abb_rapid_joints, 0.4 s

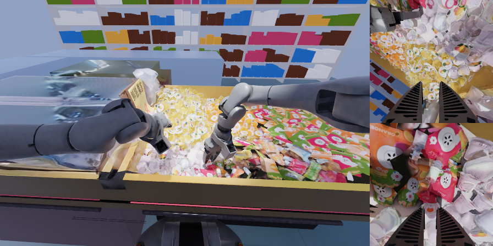R joints 15 -33 -102 -74 -57 58 27, 417 -96 24, 14 17 -98, -43 90 9, 28. L joints 1 69 90 -148 62 29 -69, 421 113 228, 79 -13 -60, -25 83 -50, 41. Base. Camera -119 26 610, 84 0 -55, 0 -100 0
T_ROB_R: MoveAbsJ [15.0,-32.9,-102.5,-74.4,-56.8,58.1,27.2], vmax, fine, tool0;
T_ROB_R: g_MoveTo 28.1;
T_ROB_L: MoveAbsJ [0.6,69.0,90.3,-147.7,62.2,28.6,-69.1], vmax, fine, tool0;
T_ROB_L: g_MoveTo 40.9;
Set_base [0.0,0.0,0.0];

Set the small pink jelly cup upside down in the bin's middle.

T_ROB_R: MoveAbsJ [16.4,-33.9,-102.4,-76.0,-53.9,58.9,29.4], vmax, fine, tool0;
T_ROB_R: g_MoveTo 25.2;
T_ROB_L: MoveAbsJ [-1.1,71.5,89.1,-147.3,55.0,23.6,-63.6], vmax, fine, tool0;
T_ROB_L: g_MoveTo 41.4;
